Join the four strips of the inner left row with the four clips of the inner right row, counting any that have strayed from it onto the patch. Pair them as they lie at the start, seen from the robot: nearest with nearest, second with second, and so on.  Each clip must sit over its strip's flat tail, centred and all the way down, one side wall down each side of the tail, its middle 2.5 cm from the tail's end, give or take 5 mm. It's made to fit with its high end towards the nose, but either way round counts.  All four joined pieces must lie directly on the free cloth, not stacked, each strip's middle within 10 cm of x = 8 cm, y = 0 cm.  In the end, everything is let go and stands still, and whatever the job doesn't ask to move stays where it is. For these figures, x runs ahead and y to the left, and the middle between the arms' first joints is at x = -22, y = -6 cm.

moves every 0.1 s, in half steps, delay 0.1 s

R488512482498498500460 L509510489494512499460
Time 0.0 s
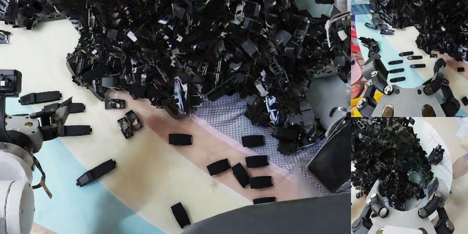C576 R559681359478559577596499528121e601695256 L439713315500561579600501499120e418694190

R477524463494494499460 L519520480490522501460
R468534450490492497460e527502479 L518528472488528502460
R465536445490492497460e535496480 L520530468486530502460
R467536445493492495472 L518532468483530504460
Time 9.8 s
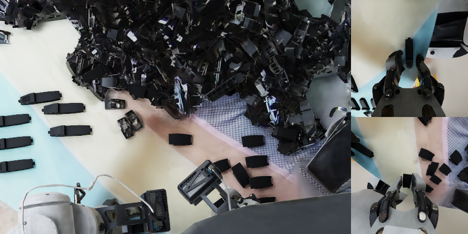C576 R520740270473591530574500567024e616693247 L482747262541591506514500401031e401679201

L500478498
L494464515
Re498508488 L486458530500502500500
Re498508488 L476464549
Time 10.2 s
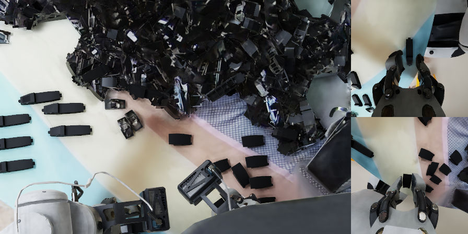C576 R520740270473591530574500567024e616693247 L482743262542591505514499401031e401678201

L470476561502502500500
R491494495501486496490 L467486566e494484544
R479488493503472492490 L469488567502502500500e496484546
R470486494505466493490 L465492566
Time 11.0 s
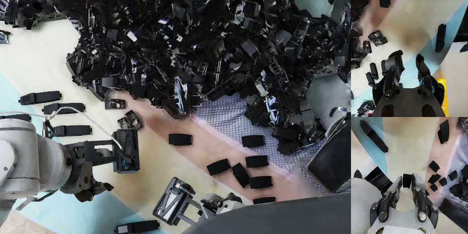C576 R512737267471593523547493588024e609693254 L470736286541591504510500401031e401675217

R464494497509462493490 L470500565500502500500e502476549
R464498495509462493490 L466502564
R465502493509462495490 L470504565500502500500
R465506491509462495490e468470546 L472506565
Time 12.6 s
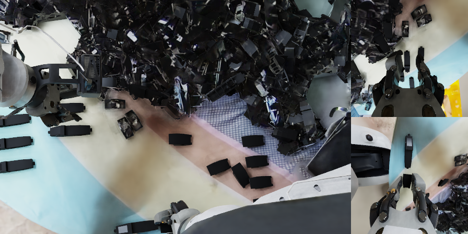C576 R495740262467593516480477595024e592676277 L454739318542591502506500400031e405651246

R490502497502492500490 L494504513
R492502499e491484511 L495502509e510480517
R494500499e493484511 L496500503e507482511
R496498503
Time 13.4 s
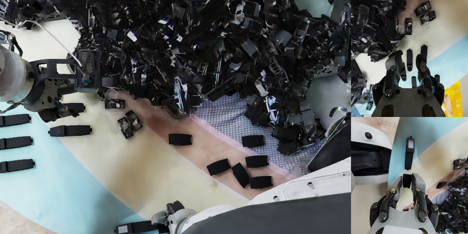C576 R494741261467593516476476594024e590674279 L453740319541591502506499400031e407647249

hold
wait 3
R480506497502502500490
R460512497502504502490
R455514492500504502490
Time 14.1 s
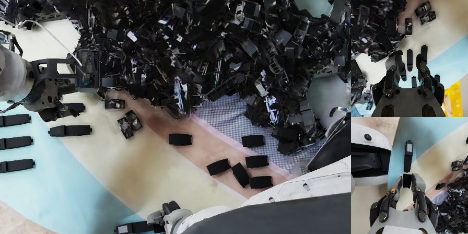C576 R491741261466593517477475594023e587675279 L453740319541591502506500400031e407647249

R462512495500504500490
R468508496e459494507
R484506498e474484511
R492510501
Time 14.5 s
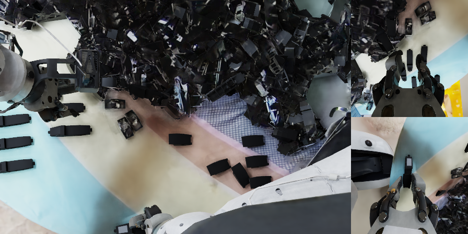C576 R484743260466592517479475595023e579676279 L453740319541591502506500400031e407647249

R494514501
R494510499
R498508500
R500506500
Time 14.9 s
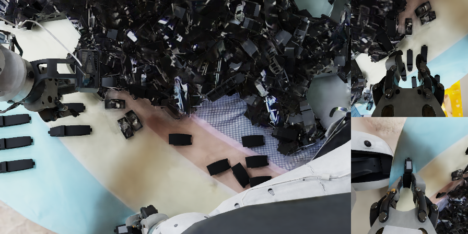C576 R483745260466592518479474594023e577675279 L453740319541591502506500400031e407647249

R499506504e495486507
R499504508e495482509
R501504510498502500490
R501506504492502499490
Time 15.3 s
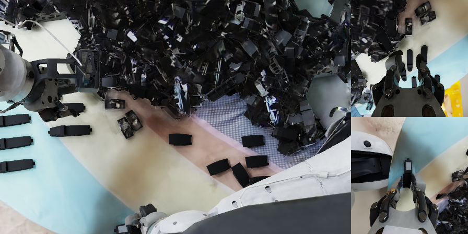C576 R482746261466592517479475594023e577674280 L453740319541591502506500400031e407647249

R502506502480502497490
R501506504470502496490
R503508506469502494490
R505510507470502494490
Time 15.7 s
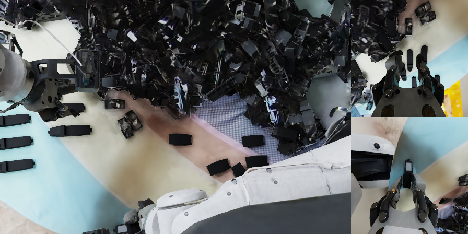C576 R482746261467594505479487597023e578674280 L453740319541591502506500400031e407647249

R505512507484502496490
R507512507496504498490
R508508501
R506504501
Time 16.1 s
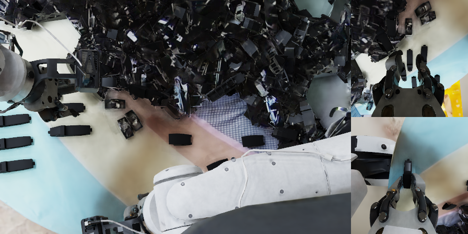C576 R482747262469595493479500598023e579674280 L453740319541591502506500400031e407647249

R504504501
R504504501
R504504501
R504504501
R504504501
R504502501
R504502501
R504502501
R504502501
R502502498
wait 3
R502502500500500498514 L502516500
R502502500500500498511 L502530498
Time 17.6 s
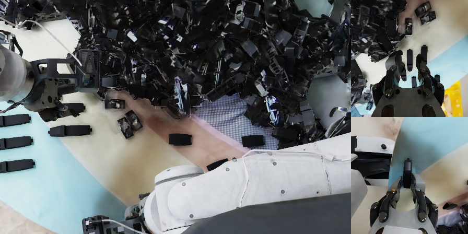C576 R482747262469595494480500598023e580675280 L453740320542591502506500400031e407648249

R500498500500500500510 L501534496
R496492501 L501532496e514498514
R496482501 L500526498e514492516
R494472501 L494518497
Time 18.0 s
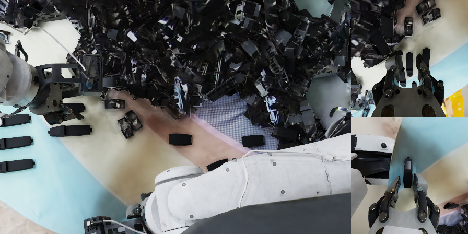C576 R483748262470595493480500598033e580674280 L454746319542591502506500400031e409649251

R505456509499496504500 L494510501500502500468
R516446516499494504500 L498506500500502500468
R532454530501494504500 L498494498500500500481e503478508
R544464536501492506500 L499482496500500502483e499468508
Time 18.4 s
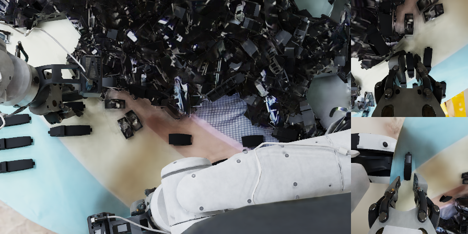C576 R486741263470595492477501597033e584671281 L454747320543590502506500400017e410648252

R551476541499494506500 L506466487500502502483
R551480543499494506500 L517456478500500500483
R553486541499494506500 L527464461
R553488541501494506500 L537474448500498500490
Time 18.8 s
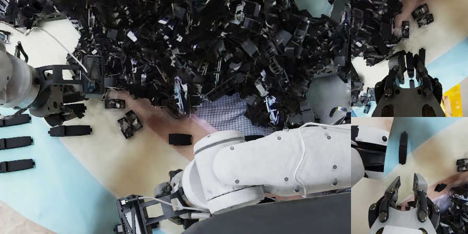C576 R496737269468594490472501596033e595667281 L455742318542591502506500400017e408642251

R553492541501494506500 L542484441e478470479
R553494543499494506500 L542486441e482474482
R553496543499494506500 L540490441500500500490
R553498545501494504500e550494474 L542494439500498500490
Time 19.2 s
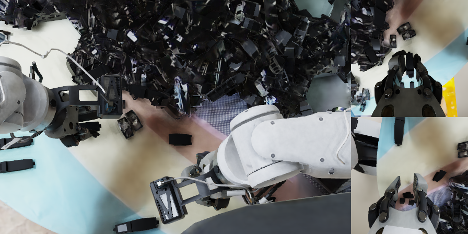C576 R509737278465593486465501594033e609663278 L464738306542591504508500400017e403637247

R553502543501494504500e546498474 L544498439
R553504541499494506500 L544498439498498500490
R550506539499496506500 L542500439
R546508538499496504500 L544502439
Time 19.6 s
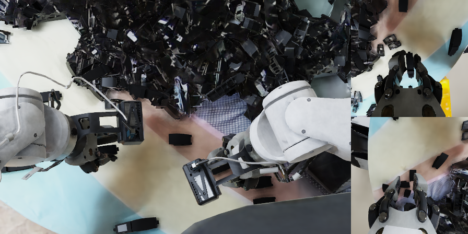C576 R520738284464592484460500592033e617662273 L472737296541591504510500401017e401636244

R524504521 L544506439498498500490
R505498511 L542508439e493520489
R494492501 L542512439e495524489
R494492503 L539512445500498498490
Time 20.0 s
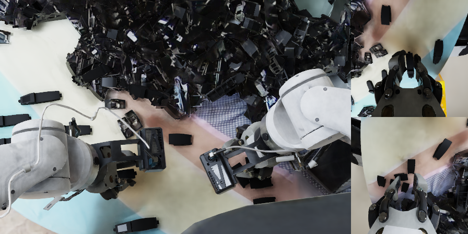C576 R526740289464592483459500591033e621661271 L481738284541591505512500401017e400638242

R494492503 L527510461
R494494501 L520514468
R494496501 L517518476
R496496501e499486506 L515518474
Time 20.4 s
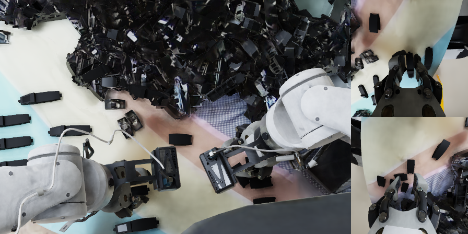C576 R526740289463592483459500591033e621661271 L486741277541591506513500401017e400641242

Re499486506 L513516477
L508510485
L505510493
L501512496
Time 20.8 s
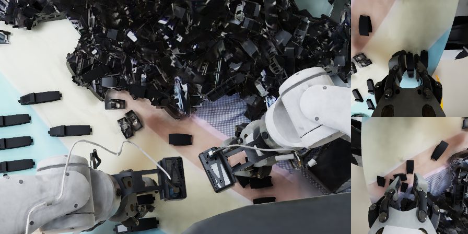C576 R525739289463591484459500591033e620659272 L489743274542591505513500401017e401643243

L500516498
L500516498
L500514498
L498514498
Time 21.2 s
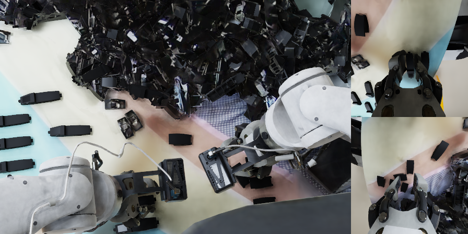C576 R525739289463591484459500591033e620659272 L489746274542591505513500401017e401644244

Re499488504 L498508498
Re499488504 L500504498
hold
hold
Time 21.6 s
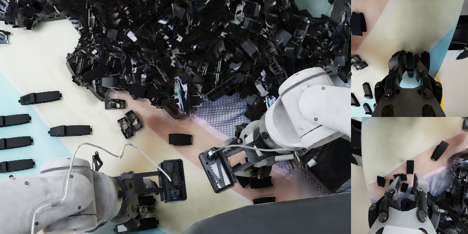C576 R525739289463591484459500591033e620658272 L489747274542591505513500401017e402645244

hold
hold
L500500500500498500516
L498500500500498500516
L498498498500500500513
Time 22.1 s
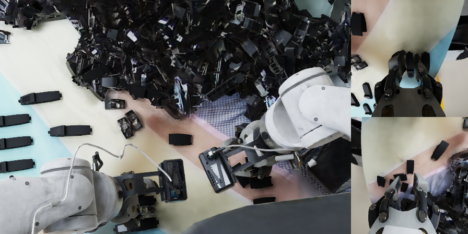C576 R525739289463591484459500591033e620658272 L489747274541591506513500401024e402645244

L500496498
L500486500
L500476502
L488462513
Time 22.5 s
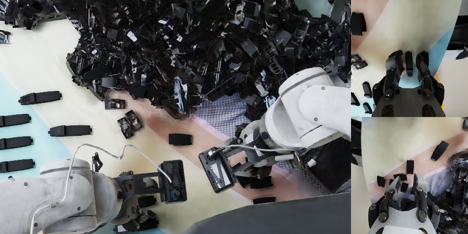C576 R525739289463591483459500591033e620658273 L489746273541591505513500401031e401644243

L477454523
R486508498 L461460539502502500500
R470514496e476502517 L452472546
R465518493500502500500e469506518 L445482553502500500500
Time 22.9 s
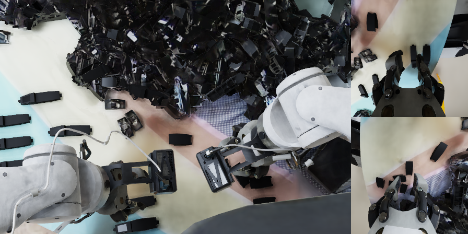C576 R524739289463591484459500591033e619658273 L485739276542591504511499401031e399640241

R464518495 L445486553500502500500
R480522495 L443492553
R495528495 L443496555502500500500e493504489
R502526498 L443498553502500500500e495508491
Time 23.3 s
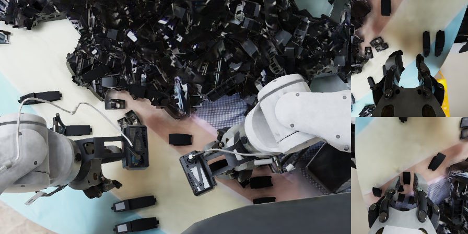C576 R518743288462591484460499592033e614660276 L474737286542591502509499400031e397637239

R500518498 L445502551502500500500
R500512500500500500467 L443504549502502500500
R502506500500500500467 L443506549
R498492500500500500479 L445508549500502500500
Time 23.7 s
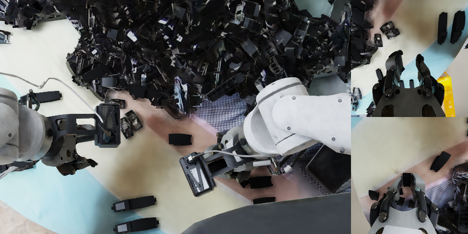C576 R518747288462591484460499592022e613661276 L463737295542591502507500400031e397638238

R494480501500500500479 L445510549
R486460496506504499479 L450512546
R481446492512510500490 L454514543500500502500
R467452474514512502490 L475510525
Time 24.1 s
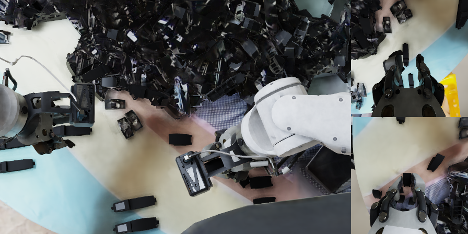C576 R516742288463592488463497593022e613660277 L451739306542591501505499400031e399640241

R458468464516514500490 L491504511
R446484453516514498490 L500500500e507480511
R442494452516512500490 Le506476513
R464500465508504499490 L498498502
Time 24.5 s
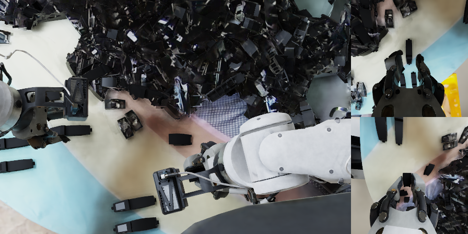C576 R507736283462593504475486596022e609661278 L449740307542591501505499400031e400639243

R471506472506504499490
R468508480508510499490e463532503
R466508469508506499490e460534501
R477506477504504499490 Le509476511
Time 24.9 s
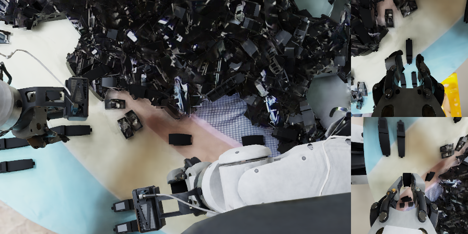C576 R501737279463592511480480596022e603665280 L449740308542591501505499400031e401638244

R482506482504502499490 Le510476513
R485508488504504499490
R485510488504504499490
R489508491
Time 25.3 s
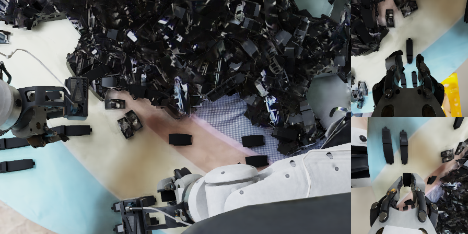C576 R496738275464592516483477596022e596669280 L449740308542591501505499400031e402636245

R491508491502502498490
R491506493504504499490 Le510478513
R491506491 Le510478513
R493506491502502498490 L496498501
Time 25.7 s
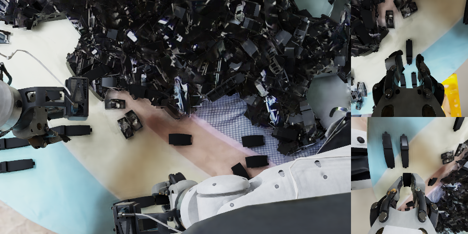C576 R494739274465592519485474596022e593670280 L449740308542591501505499400031e403634246

R498504498
Re496494503
Re499492504
hold
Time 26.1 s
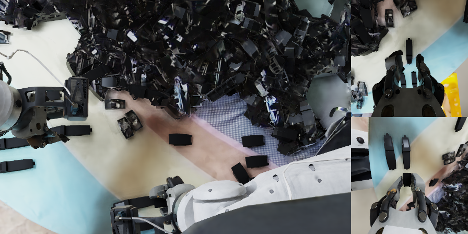C576 R493740273466592520486474596022e591670281 L449740307542591501505499400031e403633247

hold
hold
hold
hold
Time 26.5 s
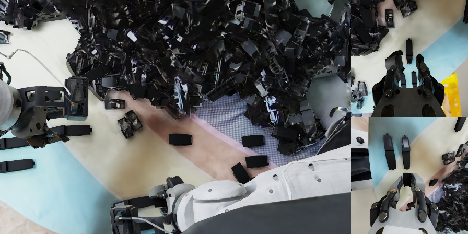C576 R493740273466592520486474596022e590670281 L449740308542591501505499400031e403633247

R480506497500496500490
R460512495500492500490
R453514492500492502490
R461512491498494502490
R469510494498494500490
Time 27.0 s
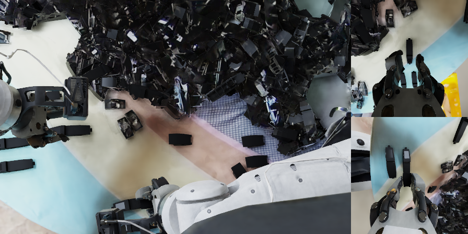C576 R487741272465592519483473595022e585671281 L449740308542591501505499400031e403633247

R478512495
R484514496
R493512495
R496508498
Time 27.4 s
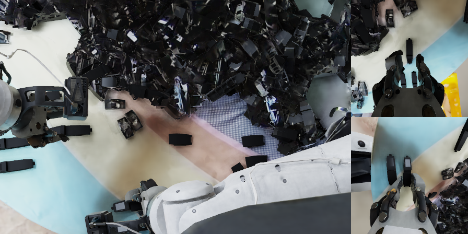C576 R482744271464592518480474595022e581673281 L449740308542591501505499400031e403633247

R498506500
R499504504
R499504506
R499506506496500499490
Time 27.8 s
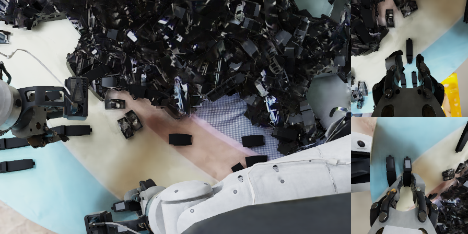C576 R482745272464592518480474595022e580673281 L449740308542591501505499400031e403633247

R499506504492500499490
R499504504480502497490
R499506504470502494490
R499504510470502494490
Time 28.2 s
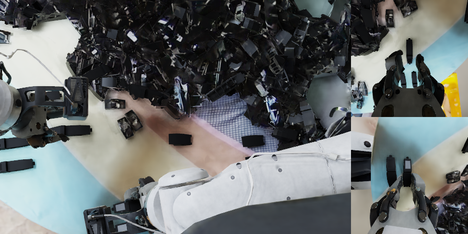C576 R482746272466594507479485597022e581673281 L449740308542591501505499400031e403633247

R497504508472502496490
R497502506484502498490
R499502504
hold
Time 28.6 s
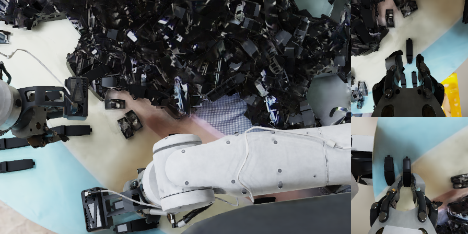C576 R481747273469595494479500598022e580673281 L449740308542591501505499400031e403633247

hold
R502502498500500500514
R502500498500500500508
R502500498500500500506
R500496500
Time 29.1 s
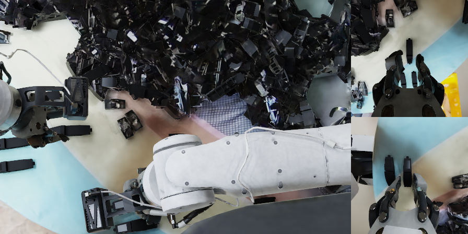C576 R482747273469595494479500598030e580673281 L449740308542591501505499400031e403633247

R500486500 Le507486509
R500474500 Le509484509
R503466504500486502500 L498514500
R507466507500470502500 L500528500
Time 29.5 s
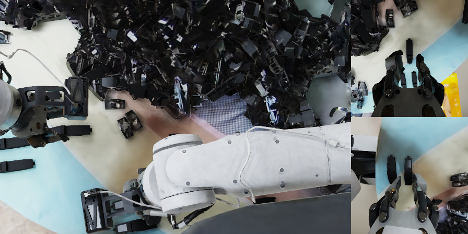C576 R482745272469595493479500598030e580672281 L449740308542591501505499400031e404631248

R516470514502466502500 L500534498
R522474517502466502500 L500530498
R530480518500464502500 L502524498
R530486518500464502500 L502518498
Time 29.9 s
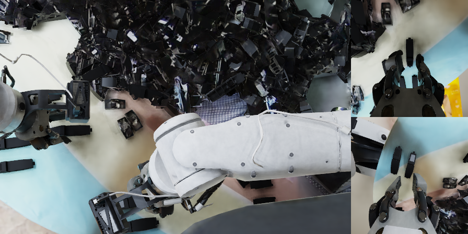C576 R486739273471594484452500588030e583667283 L449746308542591501505499400031e406634250

R532490520500464502500 L500512500500500498469e513494512
R532490520500464502500 L500506500502500500469e513490512
R533492522500464502500 L496490499502502502481
R534494520500464502500 L498478498500502500482
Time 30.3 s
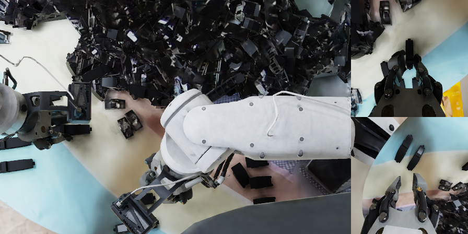C576 R492737275475594475430500571030e586662285 L449747308542591502505500400019e407634251

R534496520500466500500 L509460489500498500482
R532496518500466502500 L523450481
R535496523502462500500 L542458467500498498490
R545498528502458496500e445360517 L552472458500496498490
